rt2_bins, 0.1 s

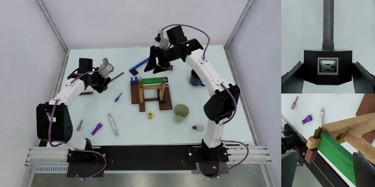R 353 -24 262, 20 73 -65, 33 -67 -66, 59. L 365 246 113, 52 -35 -78, -70 -70 -15, 50. Camera -185 7 961, 50 2 -87, 0 -100 -3

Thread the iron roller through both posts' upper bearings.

0 128 128 128 128 128 128 78 123 129 131 130 121 116 232
